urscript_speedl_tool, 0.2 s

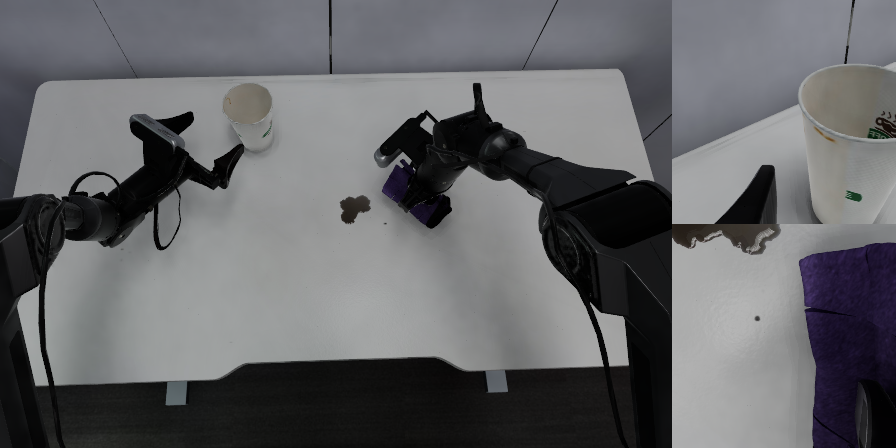R 147 779 367, -7 99 12, 70 -4 72, 17. L -204 728 444, 56 25 79, 82 -2 -57, 99. Camera 858, 0 93 37, 100 0 0

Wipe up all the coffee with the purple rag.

speedl(in_tool([0.068, -0.003, 0.017, 0.00, 0.07, 0.27]), a=5) # right
rq_move(255) # right
speedl(in_tool([0.000, 0.000, 0.000, 0.00, 0.00, 0.00]), a=5) # left
rq_move(0) # left
